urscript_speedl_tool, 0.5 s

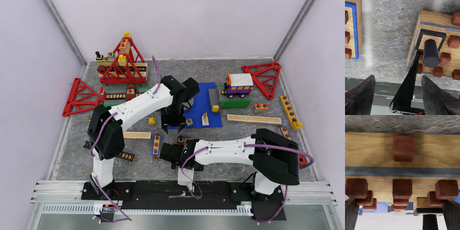R 41 806 283, 2 94 34, -100 0 7, 77. L -23 728 338, -8 100 5, 99 7 8, 43. Camera 850, -3 87 49, 100 3 0

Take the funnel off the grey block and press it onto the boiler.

speedl(in_tool([0.000, 0.000, 0.000, 0.00, 0.00, 0.00]), a=5) # right
rq_move(67) # right
speedl(in_tool([-0.010, 0.025, 0.041, -0.02, -0.04, 0.12]), a=5) # left
rq_move(131) # left
